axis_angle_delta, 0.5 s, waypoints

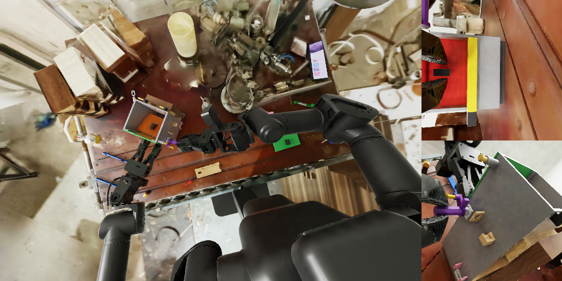R 311 270 137, 14 88 -46, 60 -44 -67, 14. L 360 369 107, 76 -55 -35, 59 81 0, 22. Camera 288 136 700, 1 1 -100, -25 -97 -1

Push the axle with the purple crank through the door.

right position: 0.1 0.2 0.1; rotation: 0.12 -0.09 -0.99 0.3; gripper: 0.0
left position: 0.0 0.0 0.0; rotation: 0.44 0.80 0.42 0.1; gripper: 2.2
